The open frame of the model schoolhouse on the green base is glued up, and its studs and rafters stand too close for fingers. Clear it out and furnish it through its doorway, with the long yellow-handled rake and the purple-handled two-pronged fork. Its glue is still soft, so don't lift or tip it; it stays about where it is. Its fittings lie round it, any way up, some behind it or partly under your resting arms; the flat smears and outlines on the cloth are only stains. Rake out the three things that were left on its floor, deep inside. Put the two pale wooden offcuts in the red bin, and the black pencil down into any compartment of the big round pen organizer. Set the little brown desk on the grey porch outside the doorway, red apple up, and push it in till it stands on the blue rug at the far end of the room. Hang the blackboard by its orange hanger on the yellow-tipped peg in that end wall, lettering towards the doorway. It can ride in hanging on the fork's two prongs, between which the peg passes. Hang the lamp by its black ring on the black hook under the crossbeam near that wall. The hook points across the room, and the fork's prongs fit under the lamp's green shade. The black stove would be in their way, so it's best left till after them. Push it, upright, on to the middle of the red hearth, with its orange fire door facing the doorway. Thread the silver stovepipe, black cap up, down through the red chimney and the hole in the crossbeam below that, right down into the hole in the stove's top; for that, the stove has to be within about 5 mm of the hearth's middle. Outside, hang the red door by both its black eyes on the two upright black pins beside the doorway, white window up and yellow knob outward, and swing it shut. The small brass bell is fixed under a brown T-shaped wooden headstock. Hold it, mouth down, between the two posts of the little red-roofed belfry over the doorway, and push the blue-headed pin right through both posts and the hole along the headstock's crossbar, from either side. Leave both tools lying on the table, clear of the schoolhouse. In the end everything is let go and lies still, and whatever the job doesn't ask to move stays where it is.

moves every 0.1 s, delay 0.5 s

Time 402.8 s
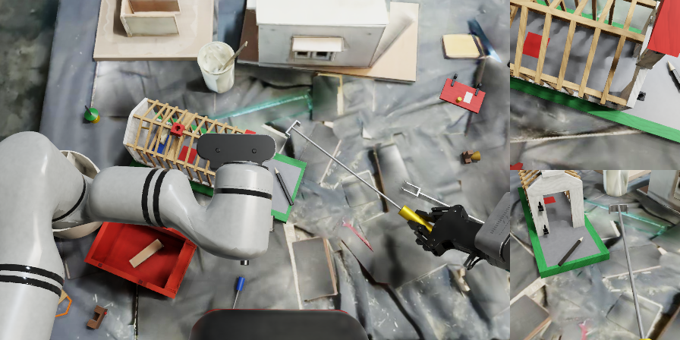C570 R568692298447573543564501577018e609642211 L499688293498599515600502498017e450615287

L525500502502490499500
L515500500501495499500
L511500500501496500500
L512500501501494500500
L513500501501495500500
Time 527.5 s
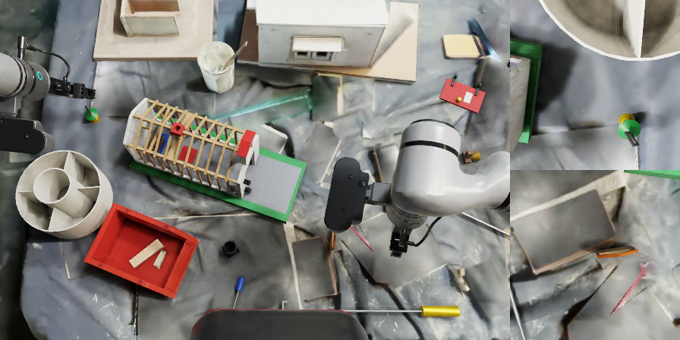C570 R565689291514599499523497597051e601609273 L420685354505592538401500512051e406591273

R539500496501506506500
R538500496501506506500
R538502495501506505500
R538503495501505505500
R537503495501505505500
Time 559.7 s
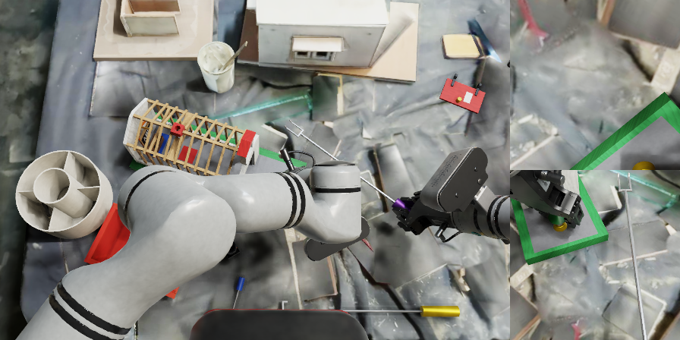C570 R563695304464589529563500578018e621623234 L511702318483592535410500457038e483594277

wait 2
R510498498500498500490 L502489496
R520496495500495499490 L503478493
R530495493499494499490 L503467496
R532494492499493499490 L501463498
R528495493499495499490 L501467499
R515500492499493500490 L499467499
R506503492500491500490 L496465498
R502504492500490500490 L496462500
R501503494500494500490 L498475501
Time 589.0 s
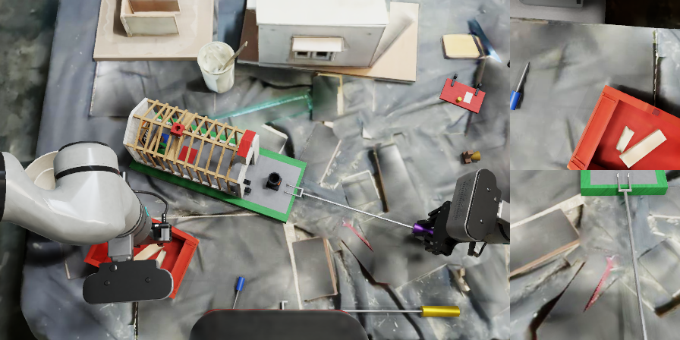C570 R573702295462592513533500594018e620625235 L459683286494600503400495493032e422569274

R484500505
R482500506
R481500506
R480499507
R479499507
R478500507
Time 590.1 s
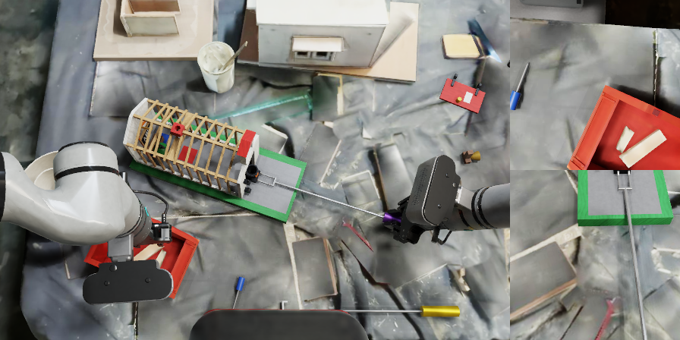C570 R558703301462592513534500594018e616629245 L459683286494600503400495493032e422569274

R481500506
R484500505
R491500502
R493500501
R492500502
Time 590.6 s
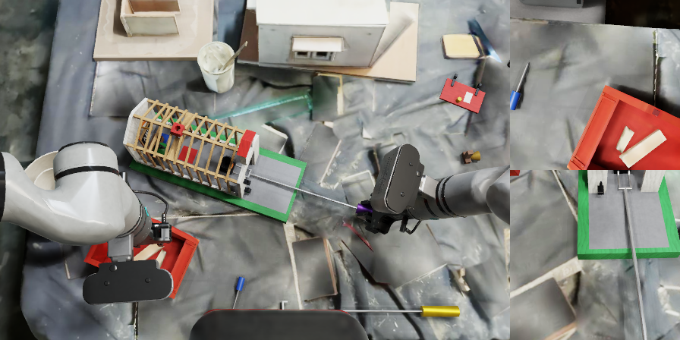C570 R547702305462592513533500594018e612631253 L459683286494600503400495493032e422569274

R491500503
R492500502
R493500502
R492500502
R494500501
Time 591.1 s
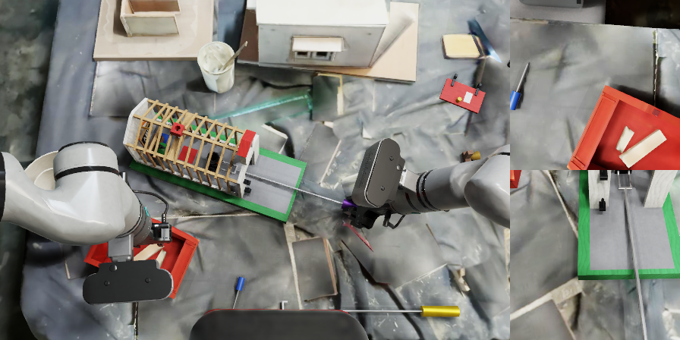C570 R541702307462592513533500594018e608632257 L459683286494600503400495493032e422569274

R497500500
hold
hold
hold
R494500501
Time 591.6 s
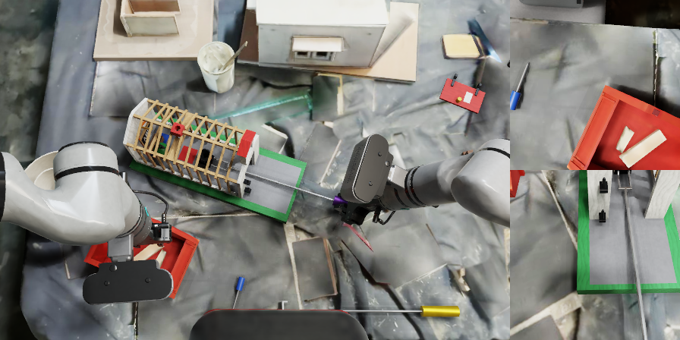C570 R538702308462592513533500594018e606633260 L459683286494600503400495493032e422569274

R489500503
R486500504
R486500505
R488500504
R490500503
R492500502
R493500502
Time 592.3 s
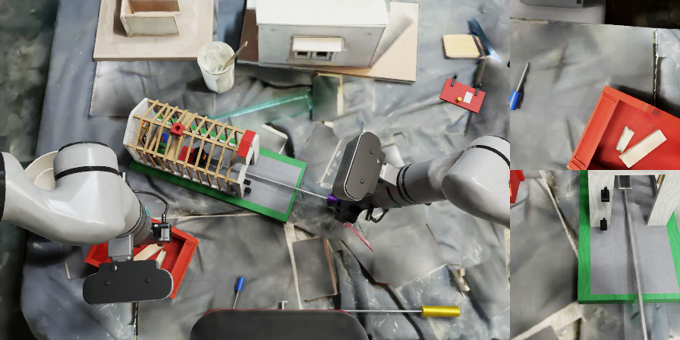C570 R535702309462592513533500594018e604633262 L459683286494600503400495493032e422569274

R496500501
hold
R503500499
R506499498
R505499499
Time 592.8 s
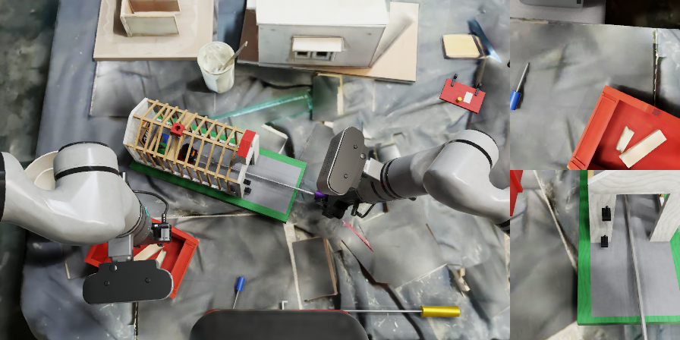C570 R530702310462592513533500594018e601634265 L459683286494600503400495492032e422569274

R505499499
R506499498
R505500498
R502500499
hold
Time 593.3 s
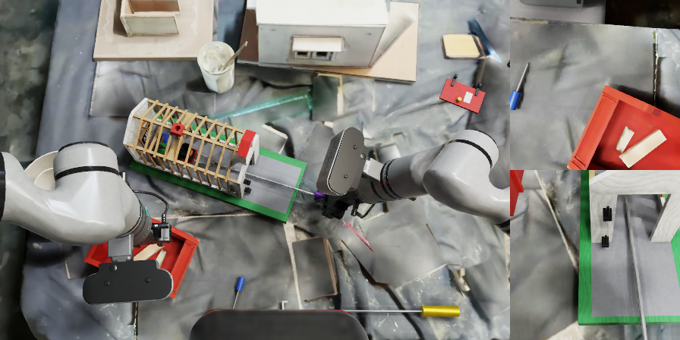C570 R531702310462592513533500594018e601634265 L459683286494600503400495492032e422569274

hold
R511497497
R521495493500500501490
R531495490500501502490
R534495488
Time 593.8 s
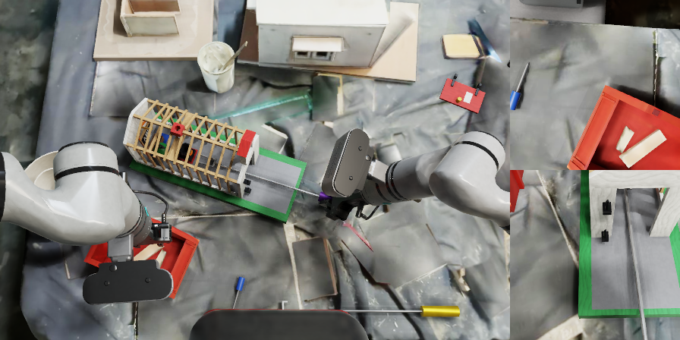C570 R532702309462592513533500594018e604633262 L459683286494600503400495492032e422569274

R528496491500501501490
R527498491501501502490
R531499490
R530501490
R530500494500502501490
R534501495500502502490
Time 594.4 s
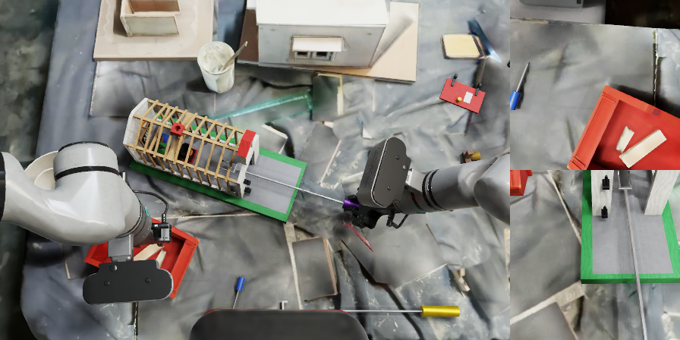C570 R546699305459590514532500595018e612631252 L459683286494600503400495492032e422569274

R533502496500503502490
R531502502500505501490
R533502508499507500490
R535502511500507500490
R520501506500504500490
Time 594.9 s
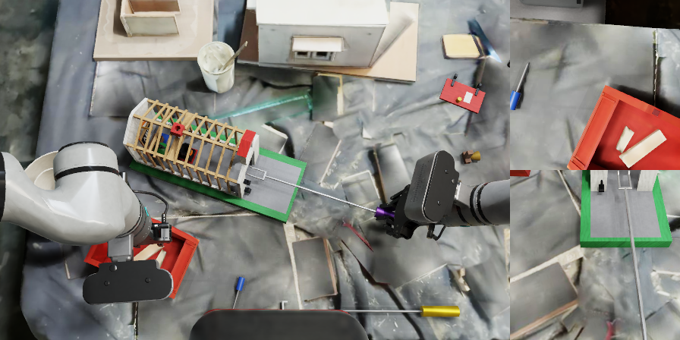C570 R562699301457589515533500594018e617628242 L459683286494600503400495492032e422569274

R520501506499504500490
R525501509500505500490
R527501510500505500490
R516500505500503500490
R512503505500503500490
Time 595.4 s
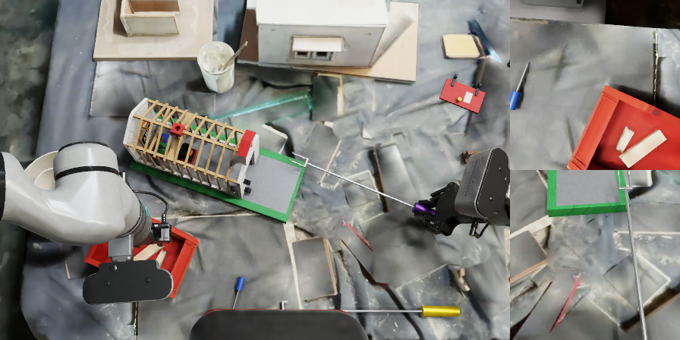C570 R575700304458589519541500591018e619626237 L459683286494600503400495492032e422569274

R511506505
R510507504500502500490
R506505503
R503506502
R501506501
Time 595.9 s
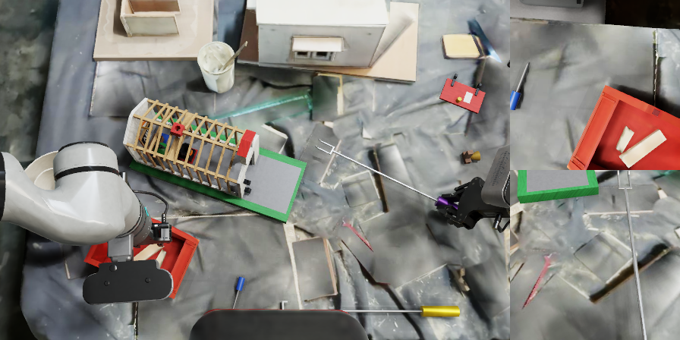C570 R586701307460589521547500588018e619626237 L459683286494600503400495492032e422569274

R500507500
R500508500e496509499
R499508500e496509499
R499505499
hold
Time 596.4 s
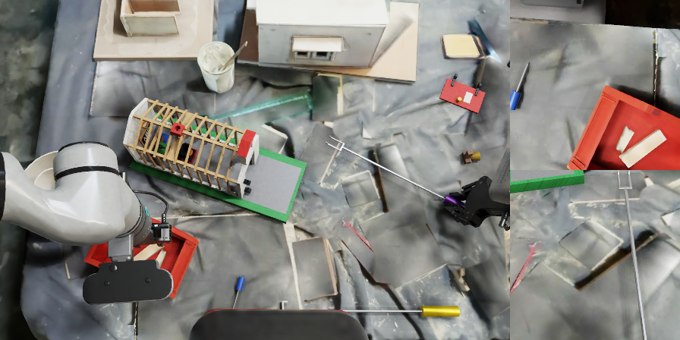C570 R589705309460589522548500587018e619627238 L459683286494600503400495492032e422569274

hold
hold
hold
R500500500500501500514
R500500500500501500513
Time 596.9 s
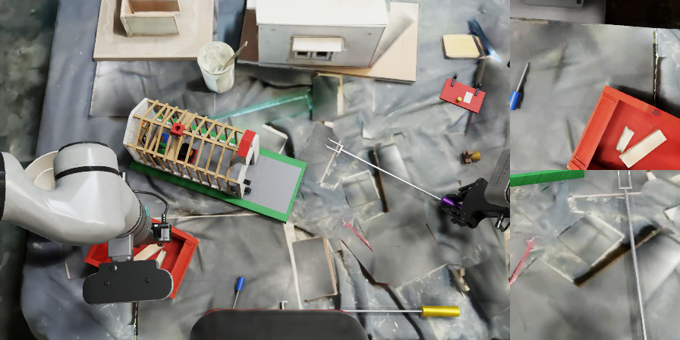C570 R589707309460589522548500588018e618629238 L459683286494600503400495492032e422569274

R500500500500500500510
hold
hold
hold
hold
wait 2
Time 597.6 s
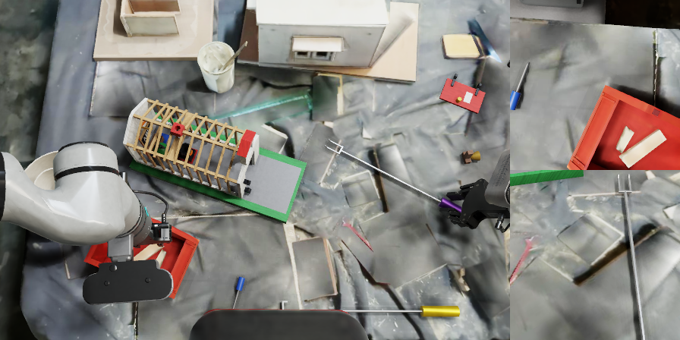C570 R589707309460589522549500587029e618629238 L459683286494600503400495492032e422569274

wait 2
R503490498
R507479496
R517475495501496496500
R524477493502491492500
R525484495502488489500
R524490497502487488500
R524492497502486487500
R524493497502486487500
R524493497502486487500
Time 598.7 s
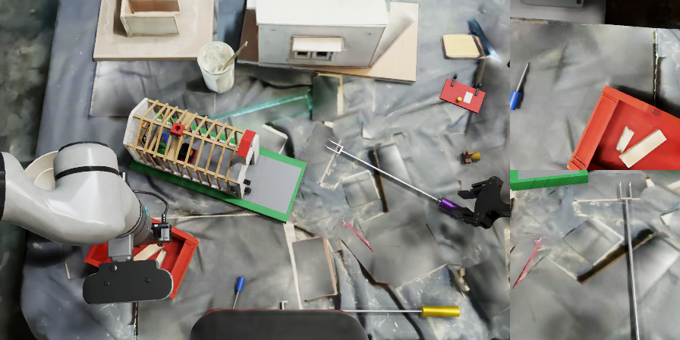C570 R594698307463591521543497590029e620624237 L459683286494600503400495492032e422569274

R524493497502487487500
R524493497502487488500
R525493496502486488500
R525493496502486487500
R525493496502487487500
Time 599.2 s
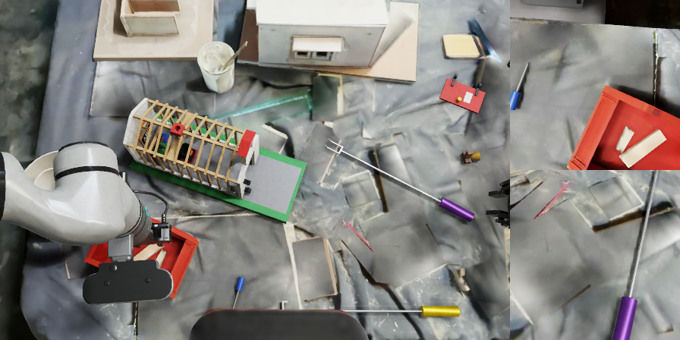C570 R606694305479596517516486598029e622616238 L459683286494600503400495492032e422569274

R524493496502487487500
R525493496502486487500
R525493496502486487500
R525493496502487487500
R524493497502487488500
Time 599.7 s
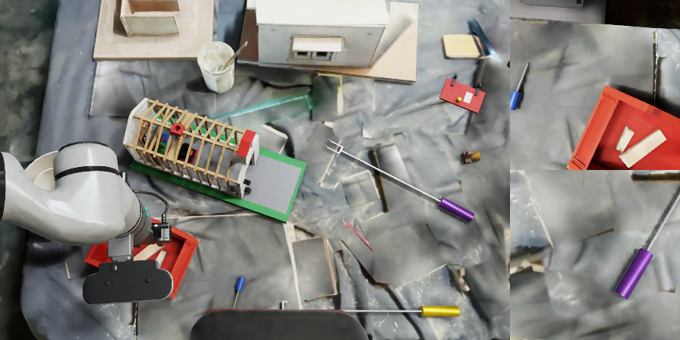C570 R618690303498598518484482597029e624611236 L459683286494600503400495492032e422569274

R525493497502487488500
R525493496502487487500
R524493496502487487500
R522493496502488489500
R519494496502490491500
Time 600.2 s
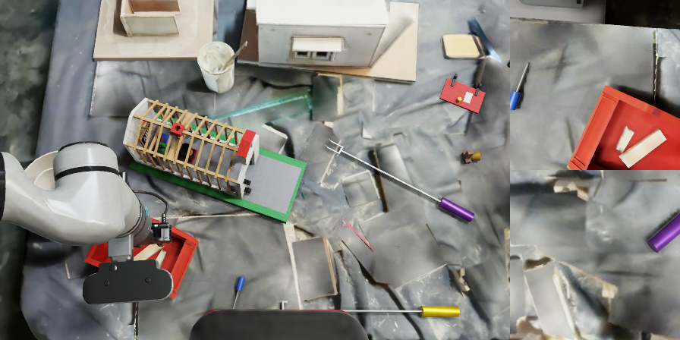C570 R629687302513596523458484589029e625606231 L459683286494600503400495492032e422569274

R516496496501492492500e499501487
R510498497500496495500e500503493
R507499498500497497500
R507498499501495496500
R508498498501495496500
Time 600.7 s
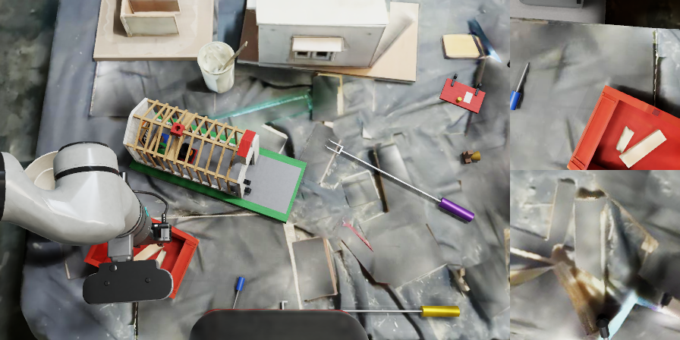C570 R640683301527591532435493575029e625603223 L459683286494600503400495492032e422569274

R508498497500496496500
R509497498500496496500
R509497499501495496500
R506498499501498497500
R502500498
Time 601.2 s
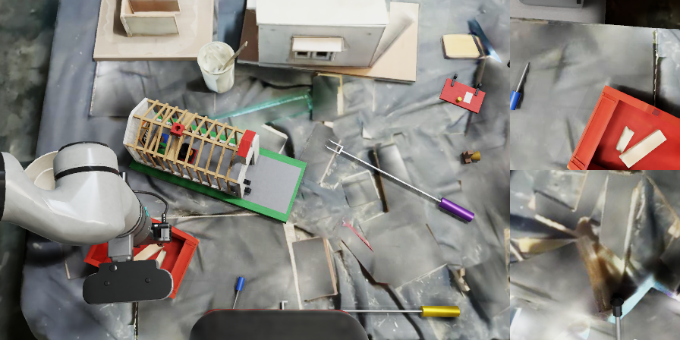C570 R644682300530589535429496570029e624603220 L459683286494600503400495492032e422569274

hold
hold
hold
hold
hold
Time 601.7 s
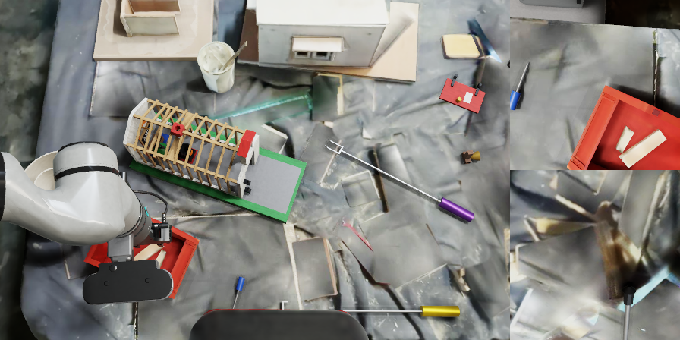C570 R646681300533586538425499566029e624603217 L459683286494600503400495492032e422569274

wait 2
R500509500
R500518500
R498527501
R498531502
R497532502
R497528503
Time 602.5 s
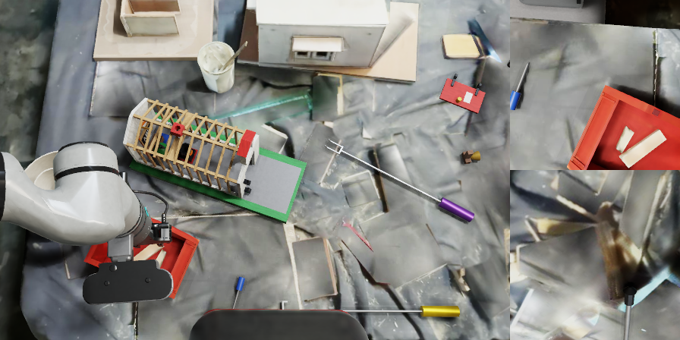C570 R647683299534586537425500567029e624604217 L459683286494600503400495492032e422569274

R497521503
R499516504
R501514504
R501512504
R500509504
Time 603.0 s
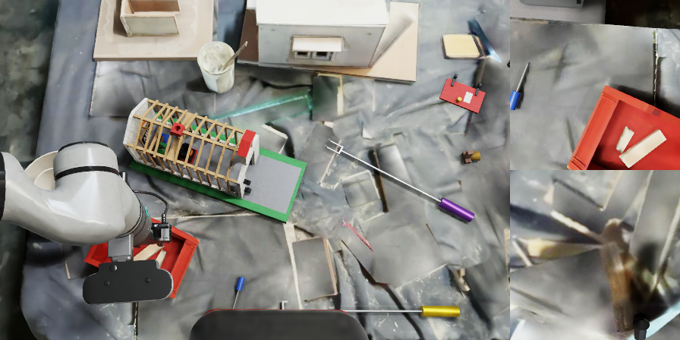C570 R646698299534587537425500567029e623613218 L459683286494600503400495492032e422569274

R501507505
R502506505
R502505505
R502505505
R502505505
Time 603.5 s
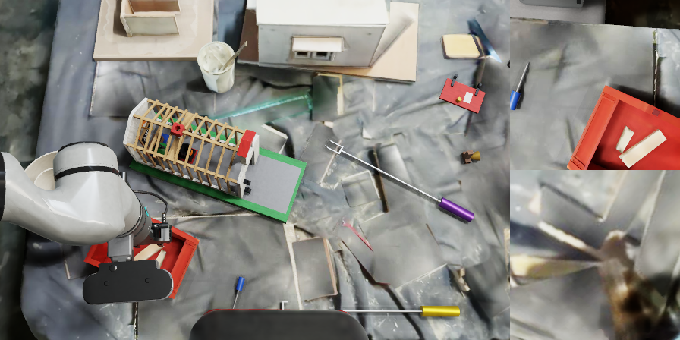C570 R647705300533587537426500567029e622619219 L459683286494600503400495492032e422569274

R500503504
R499501502
hold
hold
R500501501
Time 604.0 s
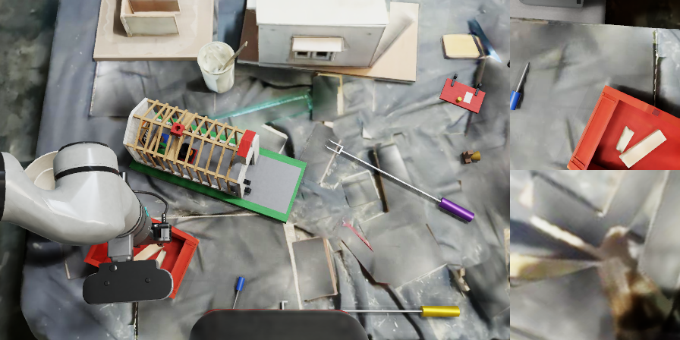C570 R648708302533587537426500567029e622622220 L459683286494600503400495492032e422569274

R500502501
R500503501
R500503501500499500500
R499503501
R500503501
R500503501
R500503500
